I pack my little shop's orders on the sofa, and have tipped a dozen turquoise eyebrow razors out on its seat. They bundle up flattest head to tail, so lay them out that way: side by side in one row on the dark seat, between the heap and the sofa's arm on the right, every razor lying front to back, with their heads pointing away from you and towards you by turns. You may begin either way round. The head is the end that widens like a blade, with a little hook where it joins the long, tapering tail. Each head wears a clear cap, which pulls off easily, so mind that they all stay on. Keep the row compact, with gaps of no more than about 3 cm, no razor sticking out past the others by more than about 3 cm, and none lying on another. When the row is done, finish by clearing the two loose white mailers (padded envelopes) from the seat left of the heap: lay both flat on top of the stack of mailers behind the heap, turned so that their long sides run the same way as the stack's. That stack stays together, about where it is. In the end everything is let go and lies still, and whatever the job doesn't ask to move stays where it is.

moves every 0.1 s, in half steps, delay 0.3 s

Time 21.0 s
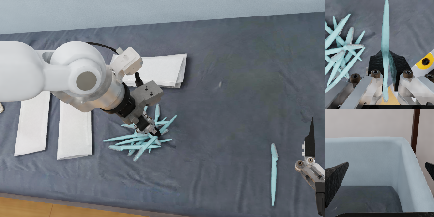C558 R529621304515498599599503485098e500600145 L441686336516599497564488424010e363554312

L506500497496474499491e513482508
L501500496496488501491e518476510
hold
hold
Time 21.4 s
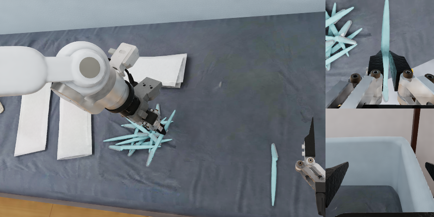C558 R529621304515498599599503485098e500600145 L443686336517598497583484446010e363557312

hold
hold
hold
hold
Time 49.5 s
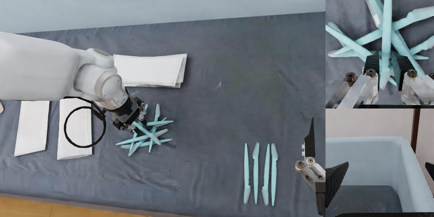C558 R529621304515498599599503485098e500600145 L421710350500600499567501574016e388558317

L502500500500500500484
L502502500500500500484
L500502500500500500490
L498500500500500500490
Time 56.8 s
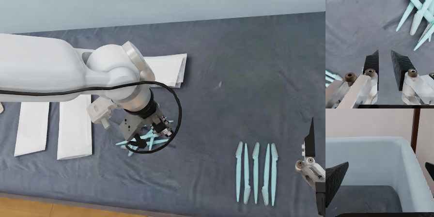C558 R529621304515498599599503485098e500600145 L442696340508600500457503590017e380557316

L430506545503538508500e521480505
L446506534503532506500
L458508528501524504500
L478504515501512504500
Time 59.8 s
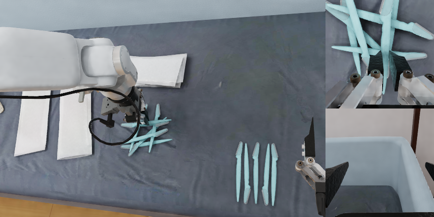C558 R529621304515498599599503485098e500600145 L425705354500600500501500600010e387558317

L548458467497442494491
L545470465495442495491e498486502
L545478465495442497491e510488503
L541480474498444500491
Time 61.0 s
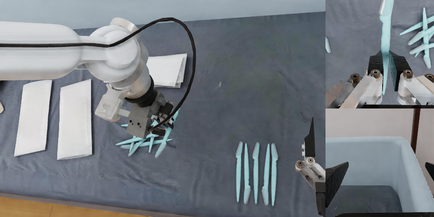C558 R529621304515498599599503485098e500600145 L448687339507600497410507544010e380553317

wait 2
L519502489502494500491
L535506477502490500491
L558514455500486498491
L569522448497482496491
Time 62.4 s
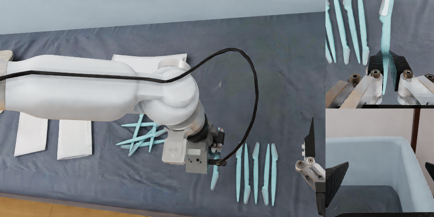C558 R529621304515498599599503485098e500600145 L473700321510599500402510518010e393572313

L499540496e497550476
L499532492
L498516500
L502504500
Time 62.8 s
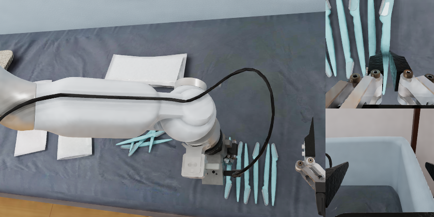C558 R529621304515498599599503485098e500600145 L477710319511599501402510515010e398581309

L502502498
hold
hold
hold
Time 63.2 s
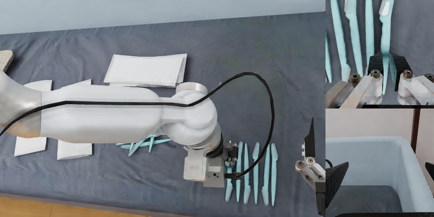C558 R529621304515498599599503485098e500600145 L477713319511599501402510514010e398585308

hold
hold
L500500500500500500514
L500500500500500500507
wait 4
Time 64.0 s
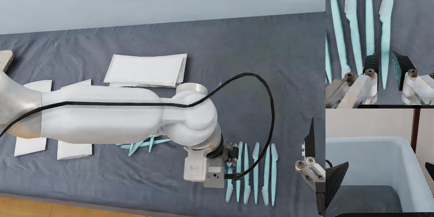C558 R529621304515498599599503485098e500600145 L477713319511599501402510514017e398585308

L496476501
L492454501500504500500
L462438518502522502500
L435436528505536503500e432454520
L405450544505548505500e419450516
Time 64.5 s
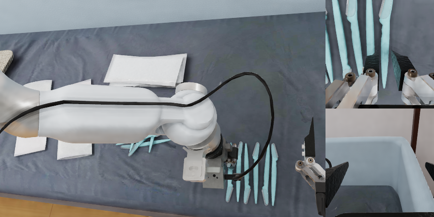C558 R529621304515498599599503485098e500600145 L477711318510599500402510515017e396583308

L395460544505556503500
L386472551505556505500
L384480547505558505500
L384488549505558505500
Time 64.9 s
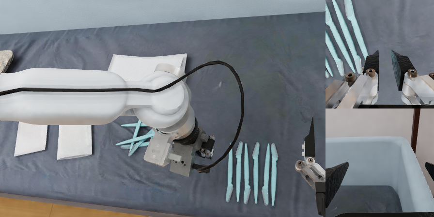C558 R529621304515498599599503485098e500600145 L463700324509600500411508544017e385574312

L382494548503556508500e475424512
L389498544503554508500e496422515
L392500550505552507500
L409506542503542506500
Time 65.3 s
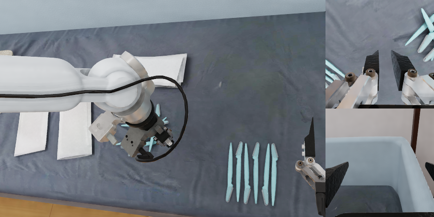C558 R529621304515498599599503485098e500600145 L441697333506600500438504578017e374562314

L418508536501536506500e519460507
L440508529501528504500e527466508
L449508528503522506500
L472504514503512504500
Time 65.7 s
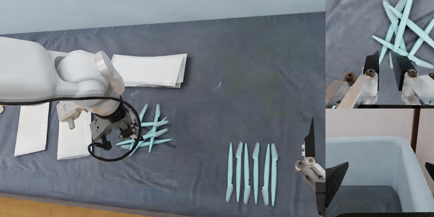C558 R529621304515498599599503485098e500600145 L423698340503600499470502595017e373551316

L491500505
L501498504
hold
hold
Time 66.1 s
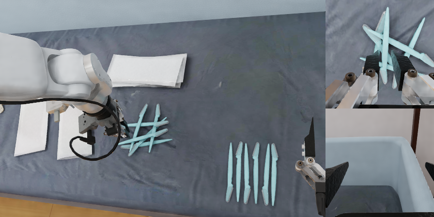C558 R529621304515498599599503485098e500600145 L415700344500600500482500598017e376548317

hold
L515516506500500500506
L529532508500500500506
L531546504
L520552501
L508542499
L504532497
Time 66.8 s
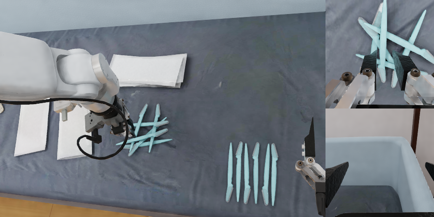C558 R529621304515498599599503485098e500600145 L417702345500600501483500598021e379551317

L500516500
L500506498
hold
hold
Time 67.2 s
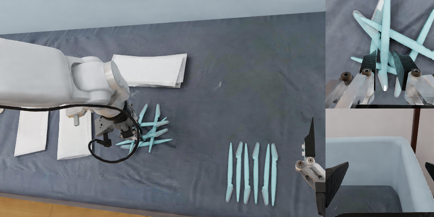C558 R529621304515498599599503485098e500600145 L420710346500600500483500598022e384558316

L500502498500498500478
L500504498500498500478
L500504498500500500487
L500502500500500500490
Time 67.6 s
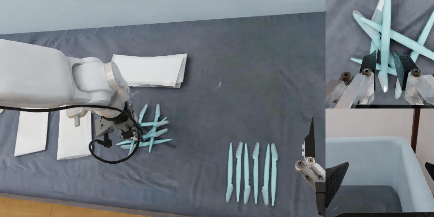C558 R529621304515498599599503485098e500600145 L420711346500600500483500598018e384559316

L502480498500498500490
L504458497500496500490
L522430499500482498490
L536416499501470496490
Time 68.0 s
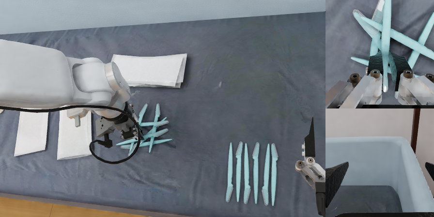C558 R529621304515498599599503485098e500600145 L420711345500600500482500598010e383558316

L558422494501458496490
L567432488501448496490e496466503
L574450483501444494490e513476504
L571462488501446496490
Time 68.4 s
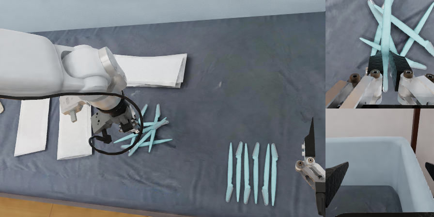C558 R529621304515498599599503485098e500600145 L424698345500600501465500594011e379551317

L571476486501448494490
L570484484499448494490
L556492484497458496490e525508502
L547494491499470496490e523506503
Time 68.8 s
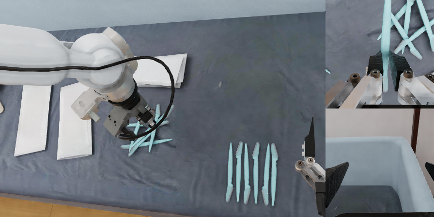C558 R529621304515498599599503485098e500600145 L437689342503600502430500571011e380547317

L522496499502484500490
L508498499
hold
L504500497
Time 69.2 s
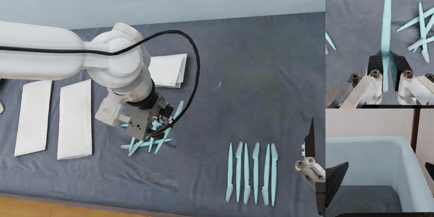C558 R529621304515498599599503485098e500600145 L447687340505600503413503549011e383549317

L504500497
hold
hold
hold
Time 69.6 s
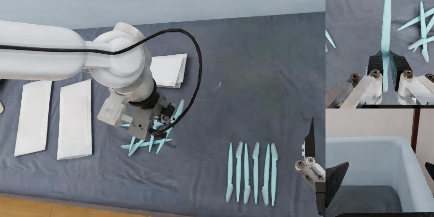C558 R529621304515498599599503485098e500600145 L448687340505600503412503548011e383550317

L518504483500494498490
L534508469501488496490
L557522445499482494490
L567532434499476492490
L573548429499476492490e518580487
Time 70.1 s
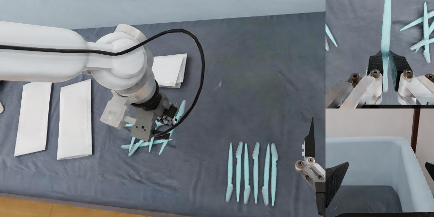C558 R529621304515498599599503485098e500600145 L450687338505600504410503544011e384551317

L569558429499476494490e519594481
L556568441499480494490
L544568457499486494490
L523564478500492498490
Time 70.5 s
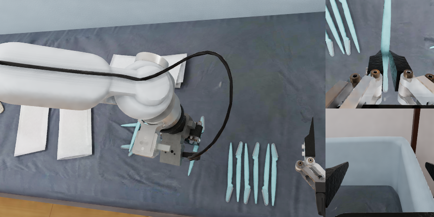C558 R529621304515498599599503485098e500600145 L461693328509599506405507531011e387560317

L511558490e506564475
L502546502e495554477
L498536498
L497518505
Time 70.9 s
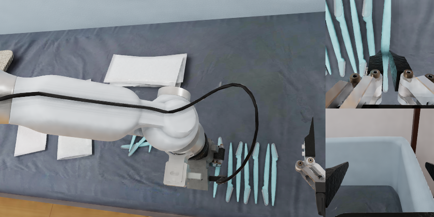C558 R529621304515498599599503485098e500600145 L471706318512599506403510520011e393574313

L499506504
hold
hold
hold
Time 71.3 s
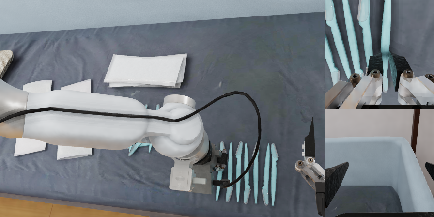C558 R529621304515498599599503485098e500600145 L471713318511599507402510520011e393582309

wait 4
L500500500500498500514
L500500500500498498507
hold
hold
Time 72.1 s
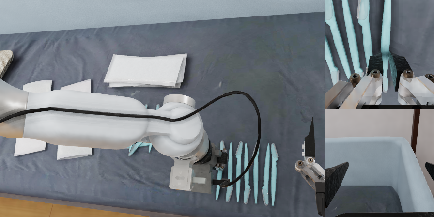C558 R529621304515498599599503485098e500600145 L471713319511599507402510520011e393582309

hold
hold
L498478498
L492458499
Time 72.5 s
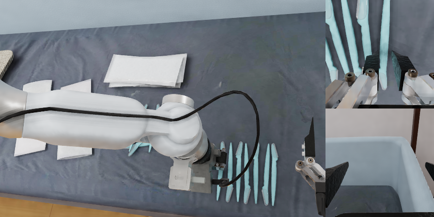C558 R529621304515498599599503485098e500600145 L471713319512599507402510519017e393582309

L468442517500502502500
L446436530499504504500e437464509
L418446548499504506500e422466505
L405460556499504504500
L394474564499504506500
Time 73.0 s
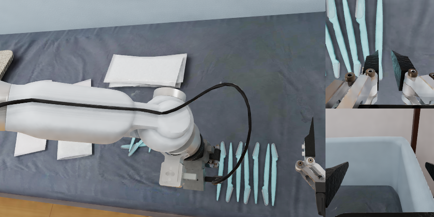C558 R529621304515498599599503485098e500600145 L467705319511599506403509520017e387577311

L392482566499504506500
L394490566499504506500
L393496568499502506500
L402500563499502506500e460486490
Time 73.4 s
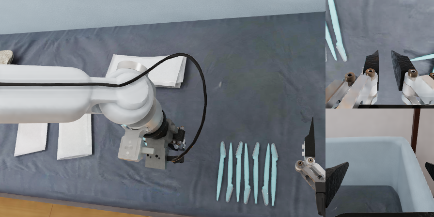C558 R529621304515498599599503485098e500600145 L450698328508600504403506524017e374570312

L409504558499502506500
L426508547499502504500
L433510540
L448510532499500504500
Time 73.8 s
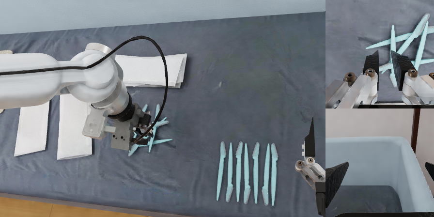C558 R529621304515498599599503485098e500600145 L428697341503600502404503528017e364565310

L455510527e509486507
L478506517e511486508
L490500512
L503498506
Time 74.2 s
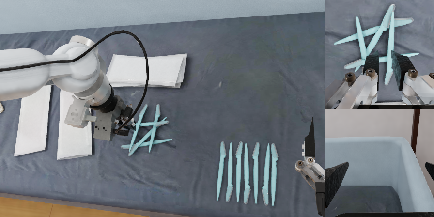C558 R529621304515498599599503485098e500600145 L417700347501600500404501529017e362564309

hold
hold
hold
hold
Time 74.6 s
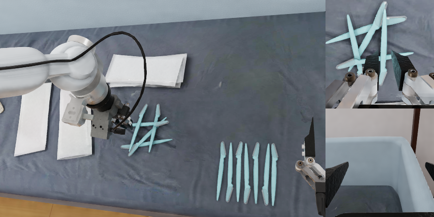C558 R529621304515498599599503485098e500600145 L414700349500600500404500529017e363563310

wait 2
L502518512500500500506
L505534523500500500506
L503548518
L501552510
L498544500e537516505
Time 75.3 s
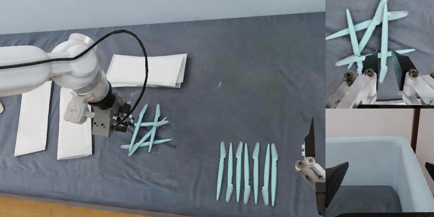C558 R529621304515498599599503485098e500600145 L415701351501600501404501529019e364564311

L497532496e531506508
L494514501
L496504503
hold
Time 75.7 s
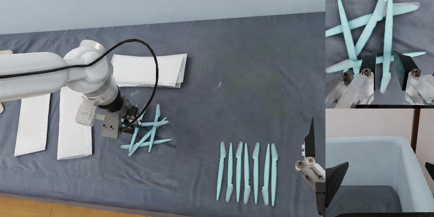C558 R529621304515498599599503485098e500600145 L416711353501600500404501529023e372569311

hold
hold
L500502498500498500477
L500504498500498500477
L500502498500500500487
